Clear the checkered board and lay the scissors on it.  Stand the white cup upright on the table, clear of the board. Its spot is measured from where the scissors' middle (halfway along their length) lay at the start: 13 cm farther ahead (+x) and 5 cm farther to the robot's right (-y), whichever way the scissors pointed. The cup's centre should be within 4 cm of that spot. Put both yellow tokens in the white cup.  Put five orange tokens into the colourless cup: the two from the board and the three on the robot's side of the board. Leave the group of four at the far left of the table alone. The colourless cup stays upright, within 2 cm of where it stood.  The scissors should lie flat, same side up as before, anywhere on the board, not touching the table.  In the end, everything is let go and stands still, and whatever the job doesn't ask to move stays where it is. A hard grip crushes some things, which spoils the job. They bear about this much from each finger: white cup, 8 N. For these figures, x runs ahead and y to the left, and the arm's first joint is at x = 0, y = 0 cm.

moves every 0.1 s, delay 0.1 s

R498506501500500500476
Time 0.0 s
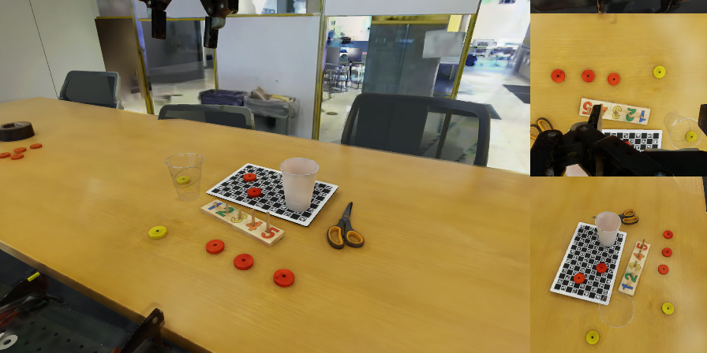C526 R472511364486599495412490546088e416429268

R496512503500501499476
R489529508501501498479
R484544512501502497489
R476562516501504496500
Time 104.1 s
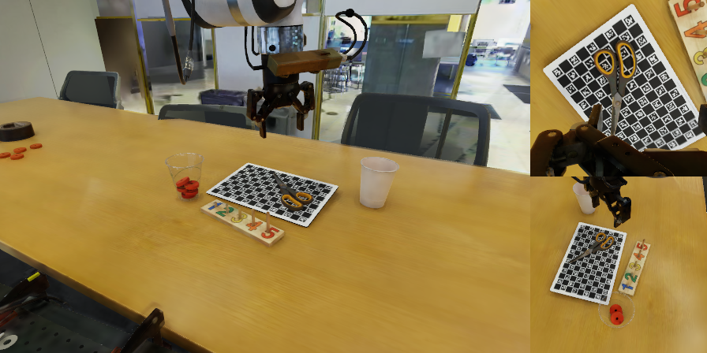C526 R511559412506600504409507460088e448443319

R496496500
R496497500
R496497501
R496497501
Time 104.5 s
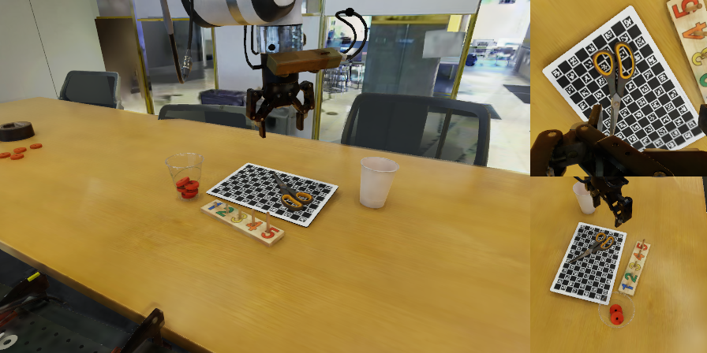C526 R510559411505600504409506460088e447442318

R498497501
R499497501
R500498501
hold
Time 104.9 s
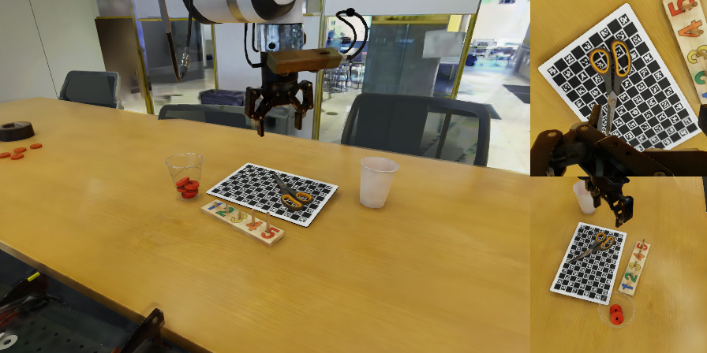C526 R509559411503600505409505460088e447442318

hold
hold
hold
hold
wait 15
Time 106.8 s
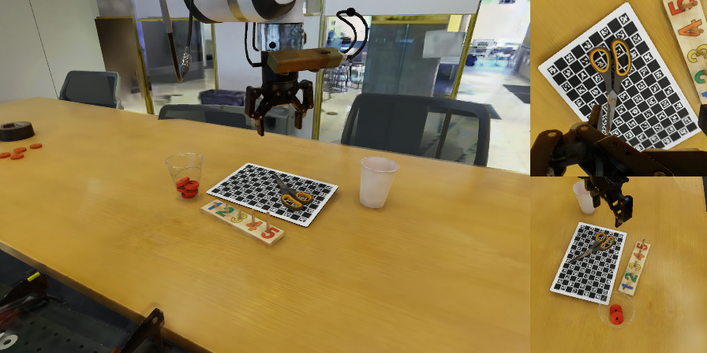C526 R510558411503600505409505460088e447442318

hold
hold
hold
hold
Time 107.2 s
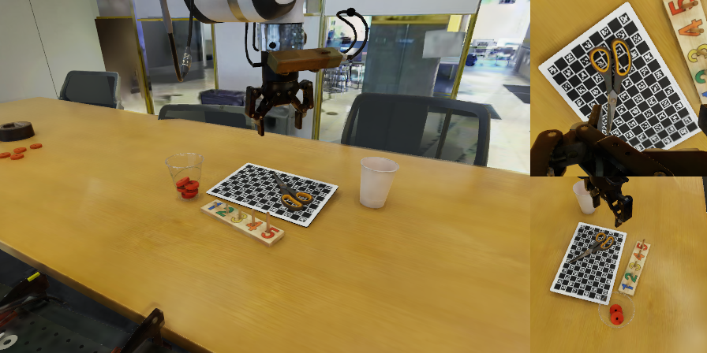C526 R510558411503600505409505460088e447442318

hold
hold
hold
hold
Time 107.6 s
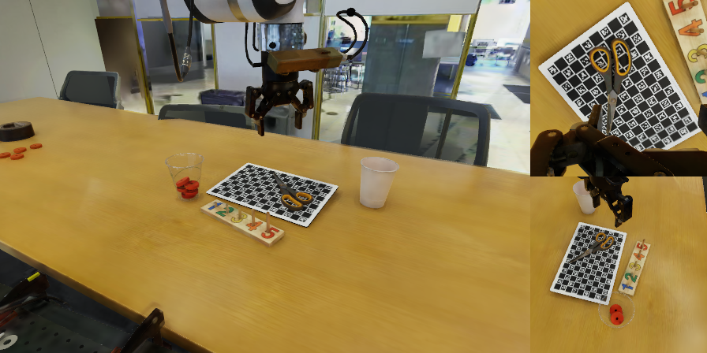C526 R510558411503600505409505460088e447442318

done
